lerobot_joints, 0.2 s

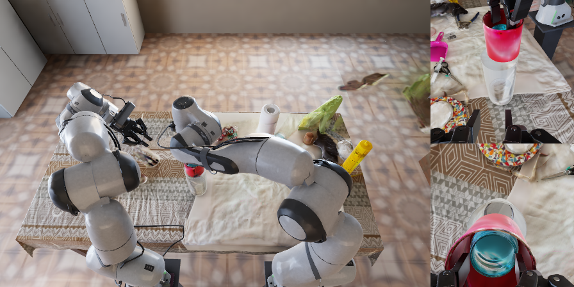R joints 5 8 42 -107 -6 112 30, 415 115 305, 0 -1 -100, 30 -95 1, 53. L joints -13 13 39 -104 -41 78 139, 492 322 325, -23 -70 -67, -95 31 0, 31. Camera -153 -9 1253, 57 3 -82, 3 -100 -2
{"right_j1.pos": 4.7, "right_j2.pos": 8.1, "right_j3.pos": 42.2, "right_j4.pos": -107.1, "right_j5.pos": -5.7, "right_j6.pos": 112.3, "right_j7.pos": 30.5, "right_grip.pos": 60, "left_j1.pos": -12.9, "left_j2.pos": 13.3, "left_j3.pos": 38.6, "left_j4.pos": -104.2, "left_j5.pos": -40.5, "left_j6.pos": 77.8, "left_j7.pos": 139.4, "left_grip.pos": 35}

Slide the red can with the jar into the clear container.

{"right_j1.pos": 4.9, "right_j2.pos": 10.1, "right_j3.pos": 42.1, "right_j4.pos": -105.7, "right_j5.pos": -7.0, "right_j6.pos": 112.8, "right_j7.pos": 31.6, "right_grip.pos": 85, "left_j1.pos": -12.9, "left_j2.pos": 13.3, "left_j3.pos": 38.6, "left_j4.pos": -104.2, "left_j5.pos": -40.5, "left_j6.pos": 77.8, "left_j7.pos": 139.4, "left_grip.pos": 34}
